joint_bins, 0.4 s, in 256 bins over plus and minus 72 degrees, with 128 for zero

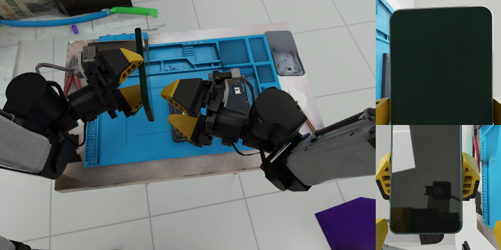R joints 43 119 39 76 -28 89, 287 71 122, 31 95 -4, -3 -3 -100, 93. L joints -9 109 23 85 46 -91, 348 133 134, 58 -82 -2, 3 0 100, 82. Camera 66 31 556, 40 2 -92, 3 -100 -1

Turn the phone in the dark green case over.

128 128 128 128 128 128 254 128 127 128 126 128 129 113
